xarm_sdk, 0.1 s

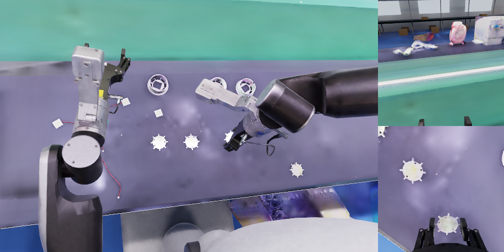R 279 -72 51, 0 0 -100, 78 -63 0, 43. L 465 234 147, 95 -14 -27, -15 -99 -2, 69. Camera 158 191 707, 23 -22 -95, -10 -98 20
right.set_servo_cartesian([279.4, -72.2, 51.1, 179.8, 0.1, 50.8])
right.set_gripper_position(523)
left.set_servo_cartesian([465.3, 234.3, 146.8, -175.6, -74.3, -12.7])
left.set_gripper_position(850)

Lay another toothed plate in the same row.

right.set_servo_cartesian([278.9, -58.8, 23.2, 179.8, -0.1, 52.3])
right.set_gripper_position(494)
